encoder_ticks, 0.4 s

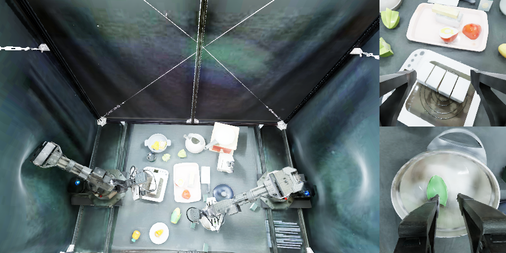R joints 18 17 18 5 53 11, -142 -106 42, -7 0 -100, 99 9 -7, 22. L joints -21 -43 70 58 32 -78, 10 220 129, 20 -72 -66, -97 -26 -1, 65. Camera -227 52 1259, 45 -3 -89, 1 -100 3
2254,2239,2254,2103,2649,2172,22,1812,1556,2850,2702,2412,1158,65

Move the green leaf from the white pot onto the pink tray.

2262,2268,2261,2106,2625,2170,23,1812,1556,2850,2702,2412,1158,65
